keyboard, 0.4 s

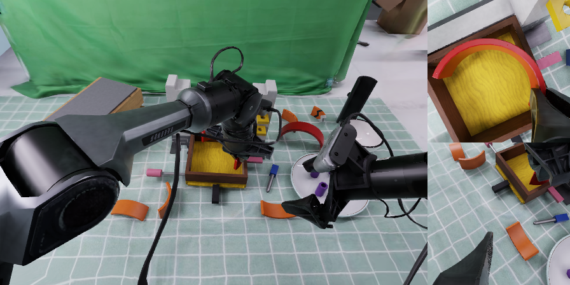R 170 387 262, -58 72 38, 55 -1 84, 99. L 74 440 378, 16 95 28, 88 -1 -47, 7. Camera 517, 2 73 69, 100 -3 0

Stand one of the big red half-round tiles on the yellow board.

L> a1 f5 x7
